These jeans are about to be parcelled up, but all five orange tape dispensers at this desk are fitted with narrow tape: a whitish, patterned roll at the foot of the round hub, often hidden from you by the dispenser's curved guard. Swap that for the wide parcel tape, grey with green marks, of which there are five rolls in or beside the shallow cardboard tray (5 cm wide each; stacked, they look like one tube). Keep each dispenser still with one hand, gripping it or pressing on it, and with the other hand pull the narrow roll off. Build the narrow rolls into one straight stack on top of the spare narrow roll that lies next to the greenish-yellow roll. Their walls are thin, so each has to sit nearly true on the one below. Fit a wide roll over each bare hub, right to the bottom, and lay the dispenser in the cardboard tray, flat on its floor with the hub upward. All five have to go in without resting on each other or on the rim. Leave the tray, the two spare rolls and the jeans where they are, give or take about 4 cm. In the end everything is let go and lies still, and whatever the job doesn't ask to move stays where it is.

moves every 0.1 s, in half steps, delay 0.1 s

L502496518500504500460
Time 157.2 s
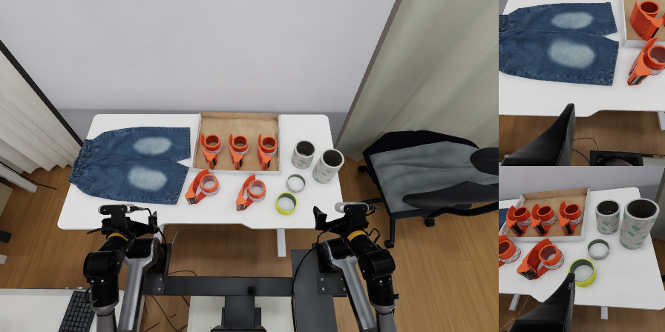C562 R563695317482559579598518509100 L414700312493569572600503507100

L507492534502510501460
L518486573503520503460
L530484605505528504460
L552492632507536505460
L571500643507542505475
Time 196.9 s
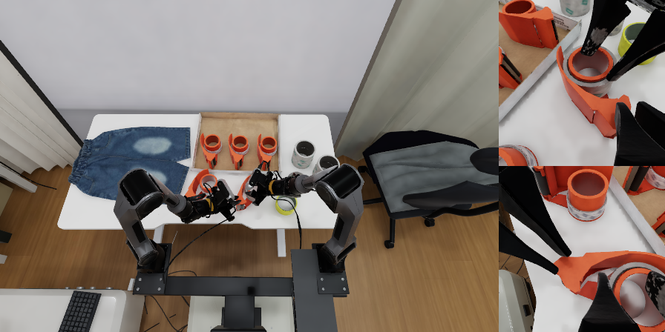C562 R501743353439573529543500590042 L491740340569560541552500414012

R502506501
R503512499500504500500
R503518499500506500500
R504522501500508500500
R501532503
R497542501
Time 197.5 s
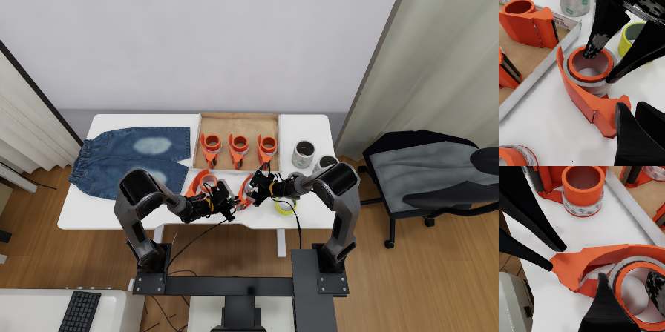C562 R502746353440574531547501588042 L491740340569560541552500414012

R496538501
R496528501
R496520501
R496518499
R496518499
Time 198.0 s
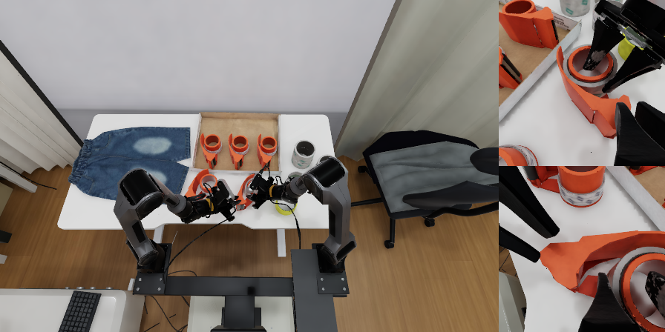C562 R502753353440574531548502588042 L491740340569560541552500414012

R496518499
R496512501
R496504501
hold
hold
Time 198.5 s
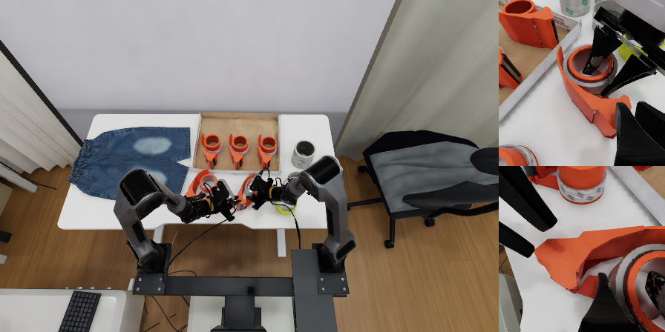C562 R502755353440573532548502588042 L491740340569560541552500414012

hold
hold
R498502499501498498460
R498502499501498498460
R500502500501500498473
R500502500501500498477
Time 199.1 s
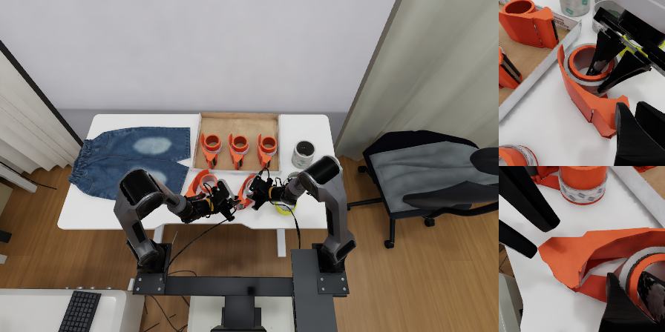C562 R501755353439573532547501588025 L491740340569560541552500414012

R501502498501500498477
R503502499501498498477
R503486499
R503468499
R498448512502502501490
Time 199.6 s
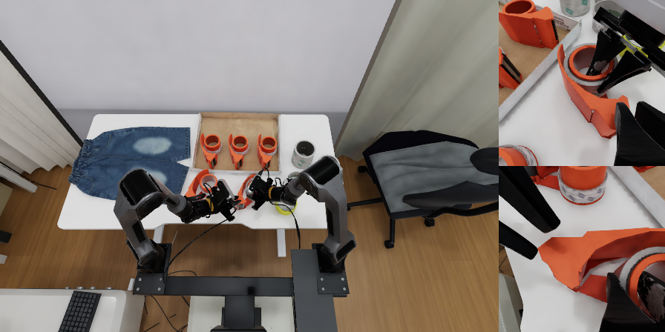C562 R502755353440574531547501588024 L491740340569560541552500414012

R489426526507504505490
R475402557517508513490
R463386584524512517490
R460372609527516520490
R461362624528522523490
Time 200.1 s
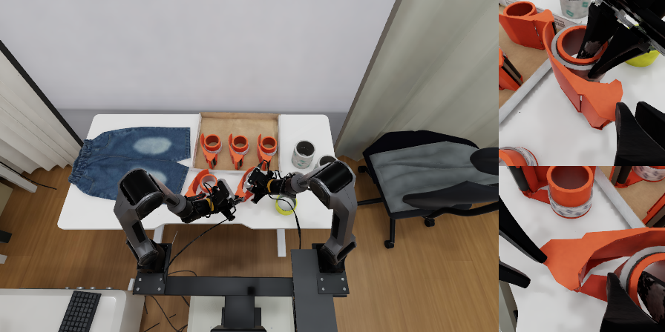C562 R501745360443574537550496586024 L491739341569559542552500414012

R468356635526528522490 L497504497
R481362640523532519490 L496504499
R494370645515540516490 L496504499
R503374648512544515490 L496502499
R516390655505552515490
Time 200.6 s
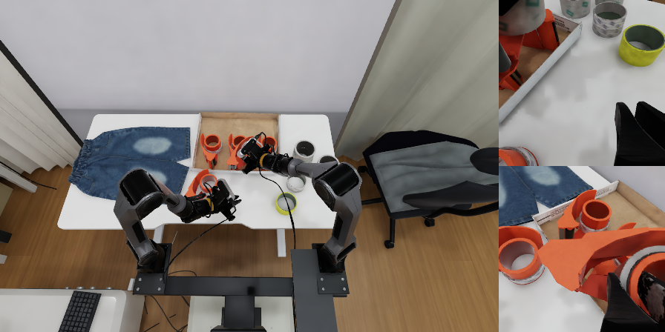C562 R495724385447563556567490574023 L491739341569559542552500414012

R526408656500556513490
R538436659494562511490
R546456660490568511490
R552486655489570513490
R556508650488570515490
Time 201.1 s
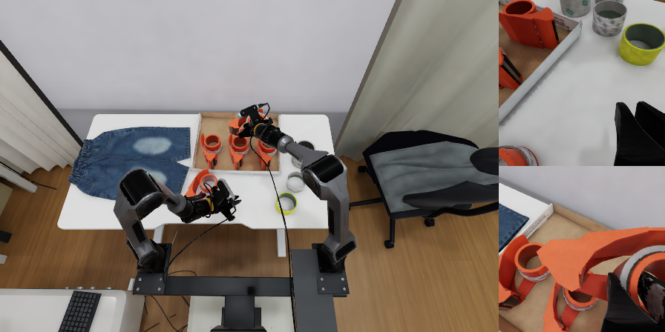C562 R499716413469565570589493546023 L491740341569560542552500414012

R552538636491562514490
R548556624493554512490
R537570597497542509490
R528578576499532508490
R519564547500522506490
